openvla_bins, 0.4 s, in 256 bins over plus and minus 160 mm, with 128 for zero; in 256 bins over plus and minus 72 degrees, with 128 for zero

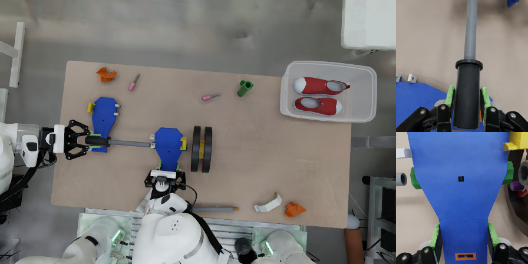R -107 126 745, 4 -60 80, 100 7 0, 59. L -375 32 732, 72 9 69, -7 100 -6, 33. Camera 819, 0 -5 -100

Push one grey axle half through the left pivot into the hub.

128 128 131 128 128 128 56 128 128 128 128 128 128 0
